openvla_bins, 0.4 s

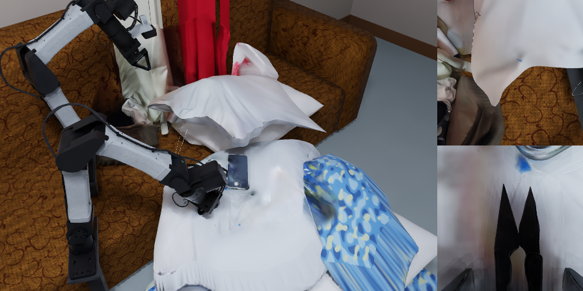R -28 163 1211, 29 29 91, 80 45 -40, 52. L -254 -284 1327, 44 48 76, 49 58 -65, 98. Camera 1144, 0 -74 -67

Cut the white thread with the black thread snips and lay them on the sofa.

128 129 129 127 128 127 134 128 128 128 128 128 128 255
